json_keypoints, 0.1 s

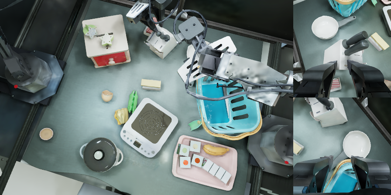R 160 -95 185, 47 15 -87, 70 -66 27, 31. L 270 54 137, -22 -55 -81, -90 43 -4, 20. Camera -119 -10 719, 22 6 -97, 27 -96 1
{"right": {"points": [103.8, -112.3, 289.4, 142.1, -77.7, 178.1, 178.1, -111.7, 191.8]}, "left": {"points": [296.8, 119.9, 233.5, 251.7, 62.9, 135.8, 288.1, 45.6, 137.4]}}

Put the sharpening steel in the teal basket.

{"right": {"points": [103.9, -85.0, 289.0, 149.4, -43.2, 183.0, 187.6, -74.1, 199.9]}, "left": {"points": [297.2, 120.5, 227.4, 251.1, 65.6, 129.1, 287.2, 48.3, 130.0]}}
